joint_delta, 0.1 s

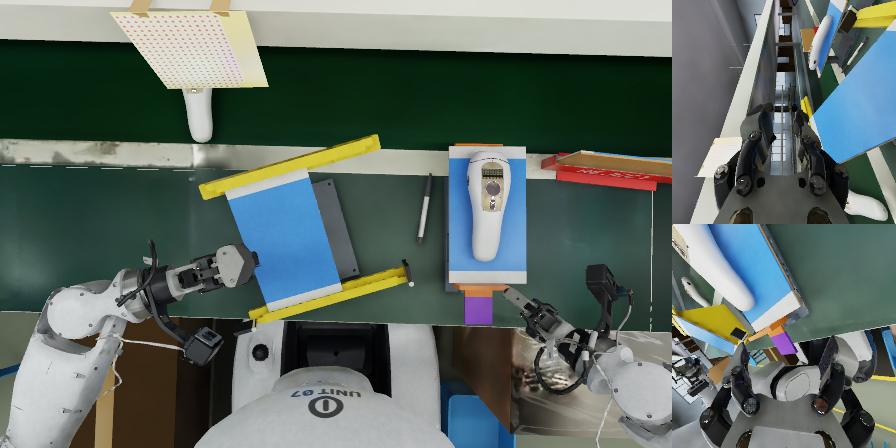R joints 95 -35 -157 -137 53 -16 -5, 181 -326 127, 42 40 -81, -50 -65 -58, 102. L joints 115 -50 -93 -121 144 9 56, 261 123 261, 28 -96 0, 0 0 -100, 26. Camera 298 -12 962, 3 1 -100, 0 -100 -1

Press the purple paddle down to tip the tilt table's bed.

R468586377489451437353501 L500500500500500500500501
